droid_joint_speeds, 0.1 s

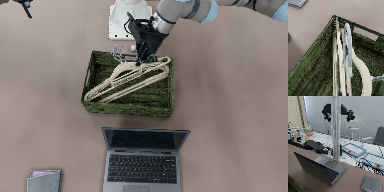R joints 38 -106 138 -35 76 -322, 443 -331 426, 77 43 -47, 48 -88 0, 88. L joints -30 -127 -105 -107 -106 -10, 426 18 208, 20 -40 -89, -91 -40 -2, 5. Camera 855 -11 824, -42 7 -91, 5 100 5

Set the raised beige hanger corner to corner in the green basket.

[0.00, 0.00, 0.00, 0.00, 0.00, 0.00, 0.00, 0.49, 0.09, -0.12, 0.07, 1.12, 0.19, 1.00]
